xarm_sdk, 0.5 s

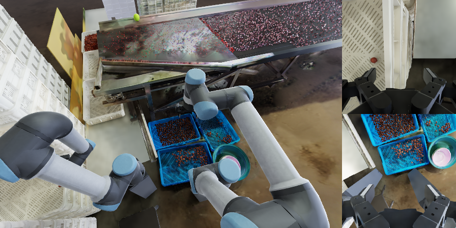R 250 -55 628, 3 0 -100, -3 -100 0, 85. L -24 730 245, -8 21 -97, 37 -90 -23, 85. Camera -191 16 1292, 56 3 -83, 5 -100 0
right.set_servo_cartesian([249.7, -54.6, 628.4, 179.9, -1.5, -1.6])
right.set_gripper_position(850)
left.set_servo_cartesian([-24.1, 729.6, 244.7, -166.9, -0.3, 22.4])
left.set_gripper_position(848)

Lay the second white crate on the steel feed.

right.set_servo_cartesian([249.7, -54.6, 628.3, 179.9, -1.5, -1.6])
left.set_servo_cartesian([-32.6, 751.5, 215.9, -170.7, -0.2, 22.5])
left.set_gripper_position(510)
